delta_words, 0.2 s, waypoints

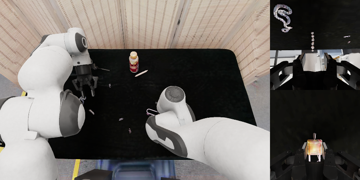R 135 815 182, 1 100 -1, -36 0 -93, 31. L -267 737 282, 12 56 -82, 99 -5 11, 42. Camera 857, -1 92 38, 100 2 0

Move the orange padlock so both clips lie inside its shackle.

R left 5 down 3 near 9 ccw 1 close 31 L left 5 up 18 near 1 tipnear 3 tipleft 1
